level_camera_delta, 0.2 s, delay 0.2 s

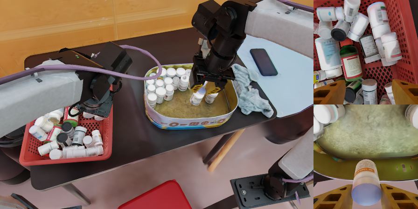R 167 496 362, -14 98 -13, 99 14 -1, 29. L -141 519 317, -27 88 39, 94 33 -10, 50. Camera 640, 7 85 52, 100 -8 0

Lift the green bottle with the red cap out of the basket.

R525543505512489487486 L470516487481476502501
